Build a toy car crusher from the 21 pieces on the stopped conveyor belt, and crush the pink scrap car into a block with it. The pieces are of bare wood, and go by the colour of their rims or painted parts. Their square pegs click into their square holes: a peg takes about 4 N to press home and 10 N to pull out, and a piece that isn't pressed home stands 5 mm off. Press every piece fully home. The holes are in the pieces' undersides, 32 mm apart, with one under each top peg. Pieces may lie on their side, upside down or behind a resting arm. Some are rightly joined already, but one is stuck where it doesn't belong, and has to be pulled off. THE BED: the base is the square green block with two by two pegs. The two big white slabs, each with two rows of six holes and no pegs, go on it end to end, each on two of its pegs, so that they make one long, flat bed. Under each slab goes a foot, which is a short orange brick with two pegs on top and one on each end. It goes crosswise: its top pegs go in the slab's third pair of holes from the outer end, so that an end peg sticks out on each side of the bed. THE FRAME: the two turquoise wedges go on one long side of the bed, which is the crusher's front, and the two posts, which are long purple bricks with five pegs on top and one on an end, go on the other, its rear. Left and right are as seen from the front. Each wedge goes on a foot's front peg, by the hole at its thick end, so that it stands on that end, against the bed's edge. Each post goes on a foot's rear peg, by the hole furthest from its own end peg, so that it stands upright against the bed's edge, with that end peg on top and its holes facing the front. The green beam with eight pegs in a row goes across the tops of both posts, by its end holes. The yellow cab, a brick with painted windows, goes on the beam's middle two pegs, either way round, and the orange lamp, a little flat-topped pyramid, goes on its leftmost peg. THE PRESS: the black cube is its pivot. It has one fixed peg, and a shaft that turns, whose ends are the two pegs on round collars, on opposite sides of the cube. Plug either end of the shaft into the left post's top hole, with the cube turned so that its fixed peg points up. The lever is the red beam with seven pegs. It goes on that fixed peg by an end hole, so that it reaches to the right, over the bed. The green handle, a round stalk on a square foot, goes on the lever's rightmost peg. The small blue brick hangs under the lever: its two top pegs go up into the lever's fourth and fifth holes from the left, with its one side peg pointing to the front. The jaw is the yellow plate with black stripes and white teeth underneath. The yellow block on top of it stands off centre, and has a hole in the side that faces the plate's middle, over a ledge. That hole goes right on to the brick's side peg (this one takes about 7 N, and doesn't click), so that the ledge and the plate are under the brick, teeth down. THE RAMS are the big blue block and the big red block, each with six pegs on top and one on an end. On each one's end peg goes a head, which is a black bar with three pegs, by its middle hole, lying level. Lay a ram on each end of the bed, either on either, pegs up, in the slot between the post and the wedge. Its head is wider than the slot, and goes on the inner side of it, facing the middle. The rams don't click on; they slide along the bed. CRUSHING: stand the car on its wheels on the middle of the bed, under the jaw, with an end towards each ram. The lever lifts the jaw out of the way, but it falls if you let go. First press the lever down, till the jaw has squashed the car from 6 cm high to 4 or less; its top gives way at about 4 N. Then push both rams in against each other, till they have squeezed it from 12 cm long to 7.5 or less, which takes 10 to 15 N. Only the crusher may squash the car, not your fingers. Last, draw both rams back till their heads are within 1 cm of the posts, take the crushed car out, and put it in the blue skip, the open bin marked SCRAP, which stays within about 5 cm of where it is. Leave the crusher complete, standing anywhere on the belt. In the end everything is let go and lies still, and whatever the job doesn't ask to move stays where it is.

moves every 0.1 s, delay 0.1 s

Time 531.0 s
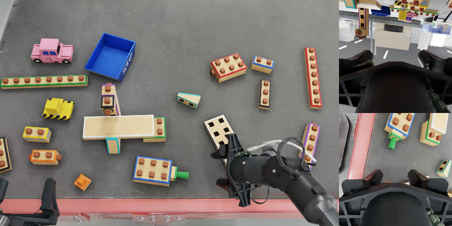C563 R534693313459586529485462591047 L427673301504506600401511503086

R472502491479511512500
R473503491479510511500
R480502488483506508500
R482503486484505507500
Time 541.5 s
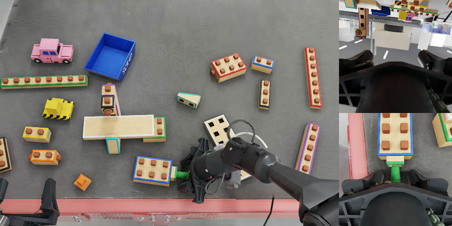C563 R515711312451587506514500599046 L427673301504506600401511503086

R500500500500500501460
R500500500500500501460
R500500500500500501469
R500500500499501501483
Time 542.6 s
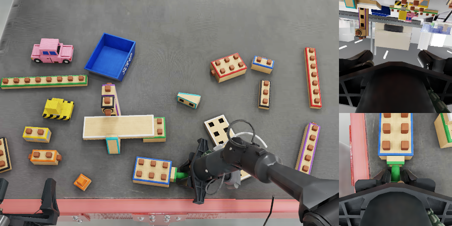C563 R515711312451587505512501599018 L427674301504506600401511503086

R499489503 L505502505492501487500
R500487503502501500490 L507502505491501483500
R500486504503501501490 L508501505490502481500
R500484504504500501490 L509502505489501480500
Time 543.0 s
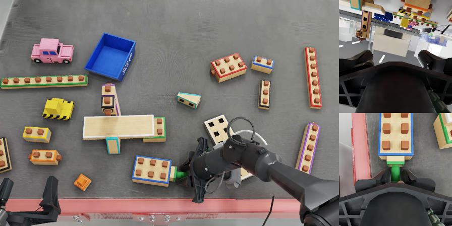C563 R515709312451587505514502599018 L429677302506515599404528502086

R500484504504499500490 L509502505488501480500
R500483504504499500490 L510502505488500479500
R501483504504500499490 L510502505488500479500
R500483504505499499490 L511501505488499479500
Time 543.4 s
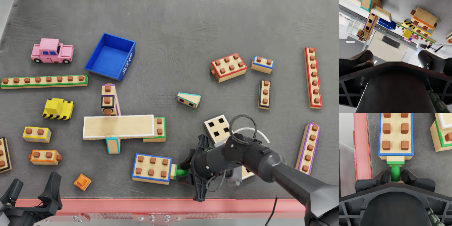C563 R515706312451587505512501599018 L431679304510524597412547497086

R500484504506498499490 L511501505488499479500
R500485505507497498490 L512501505488499479500
R500485505508497498490 L513501504488499479500
R500485506508496498490 L513500504488498480500
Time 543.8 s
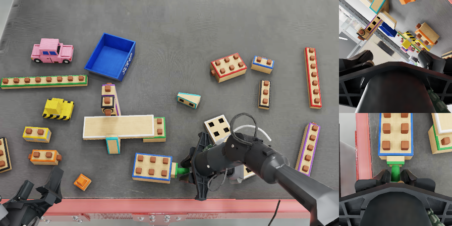C563 R515702313453588507509497600018 L434681305514533593425565488086

R500485506509496498490 L514500503487498480500
R499484507510496497490 L515500503487498480500
R499483508510497497490 L516500503487498479500
R500483510510497498490 L517499503487497479500
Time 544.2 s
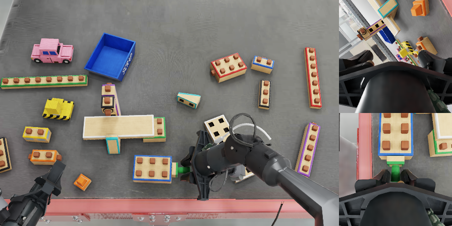C563 R516700312455589509503491600018 L437682306519541589441578477086

R500483511511497498490 L517499503487497480500
R500482511511497498490 L518498502486496480500
R499482511511497498490 L518498502486496481500
R499481512512497498490 L518498502486496482500
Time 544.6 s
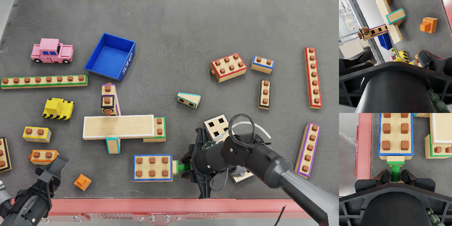C563 R516696314458590513498485599018 L442682307526546585463586464086

R499481512512497498490 L518498502485496482500
R500480513512498498490 L519496502485496482500
R500479514512498498490 L520495501485496482500
R499479514513498499490 L522495501485496482500
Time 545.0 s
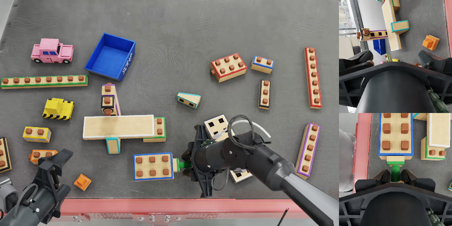C563 R516693315460590517493478597018 L448682308531553579483585450086

R499478515513498499490 L523494500485496482500
R498478515514498499490 L525493500484497483500
R498477516514498499490 L526492500484497483500
R499478515513497499490 L529490500483497483500
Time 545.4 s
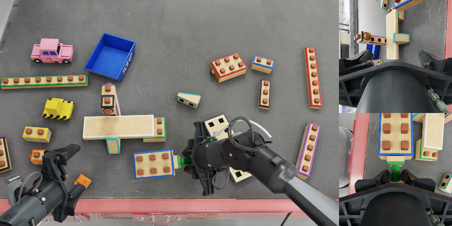C563 R517689316463590523489471595018 L456680309539558572505577436086

R500478514513497499490 L532489499483497482500
R500480512512498499490 L538487499482498482500
R500481511511498499490 L542486499481499483500
R499483511509499500490 L530489498486500488500
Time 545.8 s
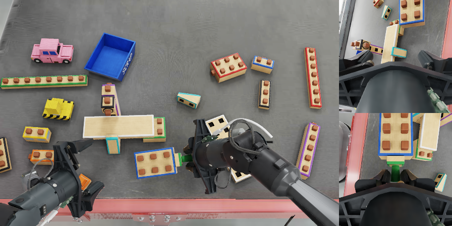C563 R518687317464590526485467593018 L465677311547560565519565426086

R498484511509499500490 L530491497489501491500
R498485511509499501490 L531492495490503493500
R498485511509499501490 L533490495490503493500
R498485511509499501490 L528490496492503494500
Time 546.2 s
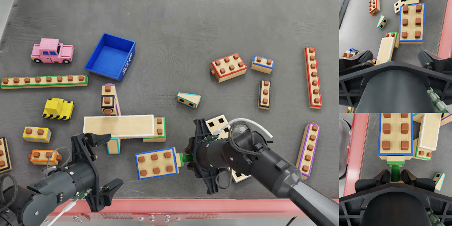C563 R519686317466590527483466592018 L477675312553563556524552418086

R497486512509499501490 L518492495494503496500
R497486512509500501490 L514496494495503498500
R497486512509500502490 L513499492495503499500
R497486512509500502490 L514500492496504499500
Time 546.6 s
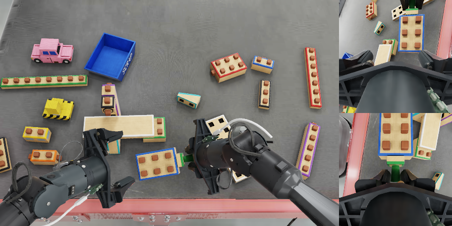C563 R519685317467590527482466592018 L482675313555564553524549416086

R497486512509499502490 L512499492496503499500
R497486511508499502490 L510497493497503499500
R498486511508499501490 L510495493497503499500
R498486512509499501490 L510495494498503499500
